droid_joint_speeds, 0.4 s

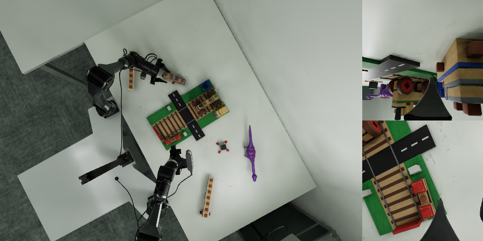R joints 46 78 -59 -11 58 71, 232 -112 170, 33 11 -94, -32 -92 -22, 43. L joints 27 105 -47 -76 50 -48, 366 298 52, 52 -56 -64, 72 70 -2, 55. Camera 294 -5 1331, 2 4 -100, 88 -47 0

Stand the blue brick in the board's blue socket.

[0.44, 0.35, -0.03, -0.22, -0.07, 0.20, 0.57, -0.05, 0.05, -0.01, -0.07, -0.04, 0.04, 0.44]
